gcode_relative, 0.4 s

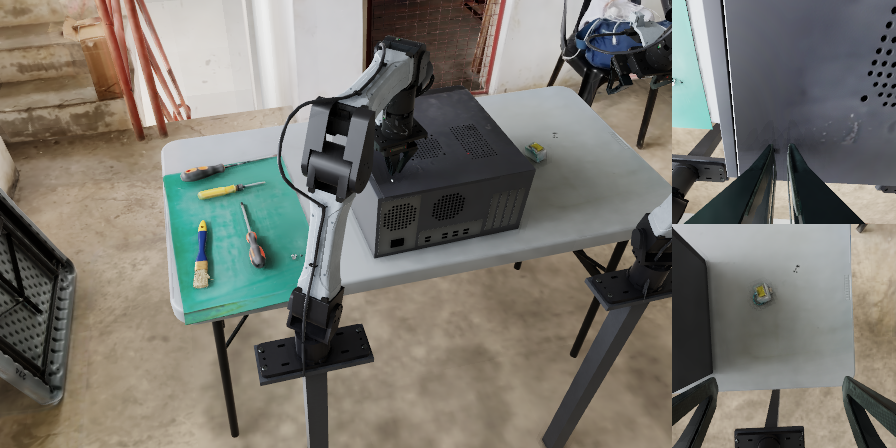R 275 -394 302, 44 -1 -90, -3 -100 -1, 98. L 260 118 198, 2 -2 -100, 17 -99 2, 13. Camera -595 449 906, 70 -17 -69, -24 -97 0

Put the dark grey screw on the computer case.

T2 G91 G1 X-0.2 Y0.8 Z-0.9 A0.1 B0.1 C0.0 S12.2
